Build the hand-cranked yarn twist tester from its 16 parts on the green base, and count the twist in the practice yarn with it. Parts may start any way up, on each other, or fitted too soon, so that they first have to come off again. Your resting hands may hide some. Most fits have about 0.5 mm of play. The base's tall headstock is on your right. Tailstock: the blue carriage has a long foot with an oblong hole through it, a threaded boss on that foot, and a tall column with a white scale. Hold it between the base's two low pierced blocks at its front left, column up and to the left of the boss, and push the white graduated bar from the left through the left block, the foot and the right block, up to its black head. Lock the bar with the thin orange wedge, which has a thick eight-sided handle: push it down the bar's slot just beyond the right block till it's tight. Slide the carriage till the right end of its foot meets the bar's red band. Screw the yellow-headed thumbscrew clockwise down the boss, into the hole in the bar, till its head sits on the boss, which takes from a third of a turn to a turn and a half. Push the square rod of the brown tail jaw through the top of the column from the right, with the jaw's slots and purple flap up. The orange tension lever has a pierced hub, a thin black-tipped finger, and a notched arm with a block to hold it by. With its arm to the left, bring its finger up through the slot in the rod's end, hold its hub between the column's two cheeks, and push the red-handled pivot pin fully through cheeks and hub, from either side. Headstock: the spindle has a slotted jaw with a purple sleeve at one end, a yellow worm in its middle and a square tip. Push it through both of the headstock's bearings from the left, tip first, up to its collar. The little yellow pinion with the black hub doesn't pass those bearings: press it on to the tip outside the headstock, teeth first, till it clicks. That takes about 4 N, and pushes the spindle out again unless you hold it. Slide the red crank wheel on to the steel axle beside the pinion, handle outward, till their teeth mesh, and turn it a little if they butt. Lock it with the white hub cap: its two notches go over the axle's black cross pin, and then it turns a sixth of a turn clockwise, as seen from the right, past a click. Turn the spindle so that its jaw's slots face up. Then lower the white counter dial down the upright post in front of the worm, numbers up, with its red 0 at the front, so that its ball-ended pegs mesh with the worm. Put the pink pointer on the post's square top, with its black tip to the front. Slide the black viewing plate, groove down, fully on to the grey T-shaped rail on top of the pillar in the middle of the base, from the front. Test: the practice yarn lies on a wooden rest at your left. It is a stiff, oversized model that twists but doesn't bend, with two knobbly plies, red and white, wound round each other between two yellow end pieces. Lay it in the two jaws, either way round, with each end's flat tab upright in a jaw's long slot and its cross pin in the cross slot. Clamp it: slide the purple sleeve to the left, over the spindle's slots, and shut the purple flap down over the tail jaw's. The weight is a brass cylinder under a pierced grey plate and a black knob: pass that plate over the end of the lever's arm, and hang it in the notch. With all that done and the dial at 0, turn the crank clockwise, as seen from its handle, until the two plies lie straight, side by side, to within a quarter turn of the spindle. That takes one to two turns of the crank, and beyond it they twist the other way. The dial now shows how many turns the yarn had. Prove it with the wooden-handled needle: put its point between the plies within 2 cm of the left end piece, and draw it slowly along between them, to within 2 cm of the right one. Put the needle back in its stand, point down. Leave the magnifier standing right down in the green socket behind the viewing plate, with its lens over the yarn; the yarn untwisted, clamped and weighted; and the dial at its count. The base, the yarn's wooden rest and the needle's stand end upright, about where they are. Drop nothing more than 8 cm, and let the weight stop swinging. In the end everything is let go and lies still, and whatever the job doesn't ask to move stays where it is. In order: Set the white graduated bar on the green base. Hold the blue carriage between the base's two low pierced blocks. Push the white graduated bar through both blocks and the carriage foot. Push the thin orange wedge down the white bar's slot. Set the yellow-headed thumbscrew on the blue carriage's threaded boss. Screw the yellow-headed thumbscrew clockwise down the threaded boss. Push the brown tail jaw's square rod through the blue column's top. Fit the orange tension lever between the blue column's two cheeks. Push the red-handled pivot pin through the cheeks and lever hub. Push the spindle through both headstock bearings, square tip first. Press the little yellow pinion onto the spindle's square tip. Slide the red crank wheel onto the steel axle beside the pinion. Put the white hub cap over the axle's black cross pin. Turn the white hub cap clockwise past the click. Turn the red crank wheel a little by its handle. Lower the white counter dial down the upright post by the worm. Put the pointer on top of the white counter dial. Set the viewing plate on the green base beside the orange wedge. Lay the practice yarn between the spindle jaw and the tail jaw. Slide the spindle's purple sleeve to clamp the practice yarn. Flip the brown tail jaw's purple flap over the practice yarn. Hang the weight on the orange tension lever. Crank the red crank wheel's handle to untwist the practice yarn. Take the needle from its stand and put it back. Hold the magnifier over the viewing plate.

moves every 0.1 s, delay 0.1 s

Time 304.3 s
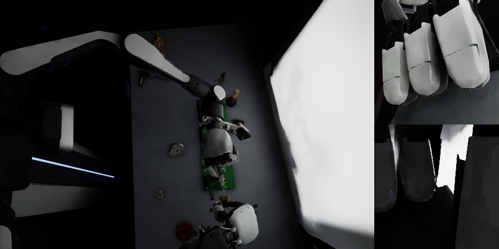C573 R529687243484570570401485493018 L527680271483583446485444418090

R500500507 L500500493
R499500509 L500500493
R499500509 L500500493
R499500510 L500500493
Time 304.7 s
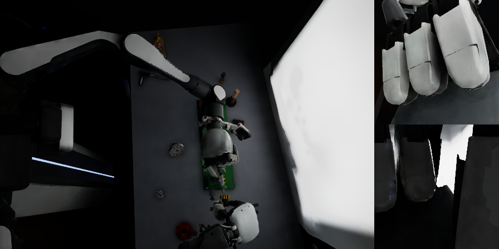C573 R529687244485571568401485494018 L527680270483583446485444418090

R498500512 L500500493
R498500513 L500501493
R498500516 L500501493
R496500517502498502490 L500500493
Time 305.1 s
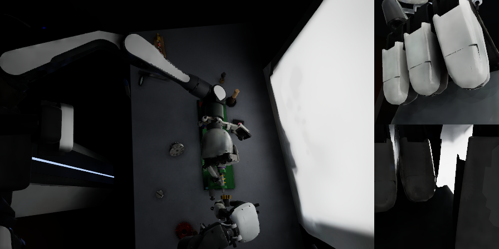C573 R530687244487573567401486496018 L527680270483583446485444418090

R495500518503498502490 L500500493
R495499521503498502490 L500500493
R494499524504498502490 L500500493
R494499525505497501490 L500500493
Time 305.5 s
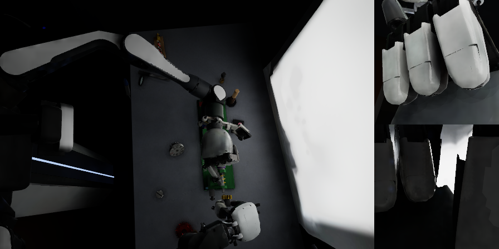C573 R531687244488575565401486498018 L527680270483583446485444418090

R492499524505496502490 L500501493
R490500524506496503490 L500500493
R490500524506495503490 L500500492
R490500524506496503490 L500500493
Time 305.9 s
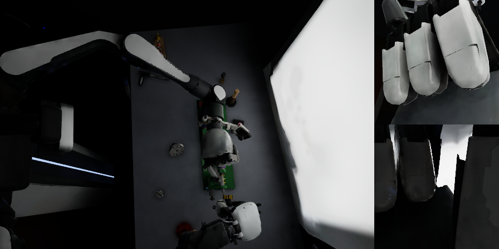C573 R532687244490575565401487499018 L527680270483583446485444418090

R490499524506496503490 L500500493
R490499524506495503490 L500500493
R490500524506495503490 L500500493
R490500524506495503490 L500500493
R491500524506496503490 L500500493
